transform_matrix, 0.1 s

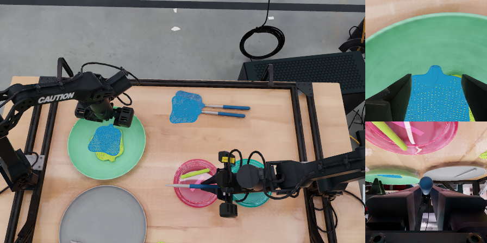R -22 -97 110, 0 83 -56, -100 1 1, 12. L 200 219 44, 0 0 -100, -18 -98 0, 49. Camera -189 -28 1021, 37 0 -93, 2 -100 1
right matrix: -0.009 -1.000 0.001 -0.022 -0.561 0.006 0.828 -0.097 -0.828 0.006 -0.561 0.110; gripper: 0.012
left matrix: 0.983 -0.181 -0.004 0.200 -0.181 -0.983 0.004 0.219 -0.005 -0.004 -1.000 0.044; gripper: 0.049

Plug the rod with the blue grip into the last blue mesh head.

right matrix: -0.008 -1.000 0.001 -0.022 -0.562 0.005 0.827 -0.097 -0.827 0.006 -0.562 0.110; gripper: 0.000
left matrix: 0.982 -0.189 -0.004 0.200 -0.189 -0.982 0.005 0.218 -0.005 -0.004 -1.000 0.027; gripper: 0.036
